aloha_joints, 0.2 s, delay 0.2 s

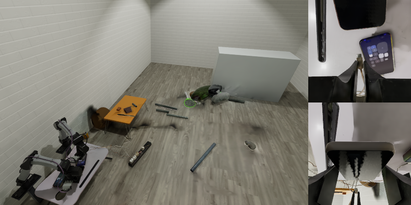R joints 16 124 100 -66 -11 89, 378 -51 324, -6 17 -98, -95 -30 1, 76. L joints -19 111 90 -63 16 57, 346 87 357, 1 -30 -95, -98 -21 6, 10. Camera 1237 -589 1611, -23 79 -56, 96 28 0
[-0.336, 1.936, 1.570, -1.092, 0.286, 0.996, 0.11, 0.283, 2.166, 1.739, -1.155, -0.185, 1.547, 0.88]

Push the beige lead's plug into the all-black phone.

[-0.339, 1.958, 1.571, -1.132, 0.332, 0.979, 0.00, 0.283, 2.166, 1.739, -1.155, -0.185, 1.547, 0.69]
